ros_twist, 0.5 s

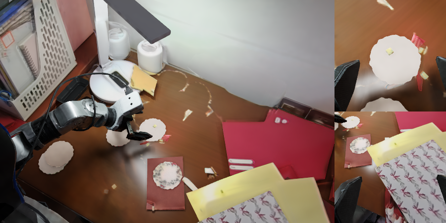R 165 -283 190, 76 31 -57, 36 -93 -3, 82. L 398 35 45, 55 -53 -64, -69 -72 0, 81. Camera 19 -239 759, 51 27 -82, 47 -88 0

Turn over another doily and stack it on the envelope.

right_twist: {linear: {x: 0.000, y: 0.000, z: 0.000}, angular: {x: 0.00, y: 0.00, z: 0.00}}
right_gripper: {position: 0.082}
left_twist: {linear: {x: 0.014, y: -0.009, z: -0.053}, angular: {x: -0.01, y: 0.03, z: -0.02}}
left_gripper: {position: 0.082}
